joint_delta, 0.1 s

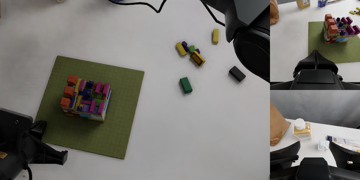R joints 45 126 -101 -25 33 36, 530 -56 144, 66 11 -74, 17 -99 0, 96. L joints -32 103 -15 1 -43 2, 272 132 13, 62 -39 -68, -54 -84 0, 0. Camera 8 -3 688, 39 -9 -92, -27 -96 -2

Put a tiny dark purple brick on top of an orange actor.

R516521498458443531501 L500496499500523498500
